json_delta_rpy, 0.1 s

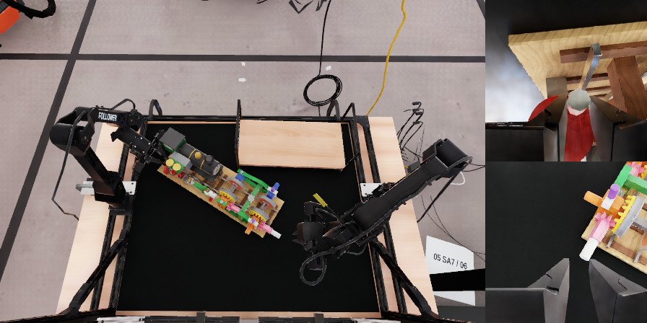R -144 -140 167, 4 64 -77, 100 -1 5, 14. L 151 308 44, -33 -70 -63, 84 -52 15, 15. Camera -297 6 1043, 41 1 -91, 1 -100 -1

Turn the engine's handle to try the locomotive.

{"right": {"grip": 0.17}, "left": {"position": {"x": -1.2, "y": 0.8, "z": -0.7}, "rotation": {"roll": 0.8, "pitch": 1.4, "yaw": -0.1}, "grip": 0.08}}
